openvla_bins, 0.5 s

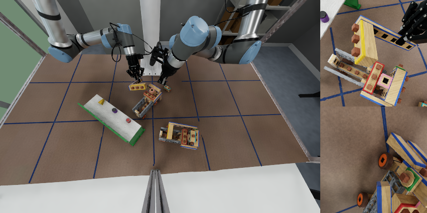R -162 -191 724, 16 86 49, 96 -1 -28, 17. L -3 -146 568, -36 27 89, 20 -91 36, 0. Camera 809, 5 -42 -91

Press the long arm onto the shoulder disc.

128 132 132 145 131 141 0 135 136 146 116 120 146 0
